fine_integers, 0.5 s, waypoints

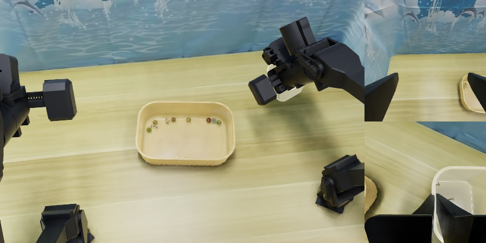R 281 -219 128, 47 15 -87, 38 -92 5, 0. L 178 298 374, 79 -5 -61, -7 -100 -1, 86. Camera -226 89 935, 47 -7 -88, -16 -99 -1
28059,-21923,12843,-29308,-5971,-7809,49,17753,29793,37382,27949,-1048,13737,8600

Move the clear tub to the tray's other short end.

28121,-21877,14878,-29302,-5977,-7833,0,17957,29715,37275,28068,-956,13570,8600
